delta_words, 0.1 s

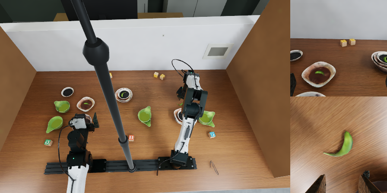R 278 933 594, -3 100 -1, 80 2 -60, 28. L -319 804 406, -6 8 99, 100 -2 7, 101. Camera 995, 2 83 56, 100 -2 0

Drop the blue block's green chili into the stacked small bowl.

R right 8 down 2 away 1 cw 1 tipright 2 close 1 L right 0 tipaway 0 open 1
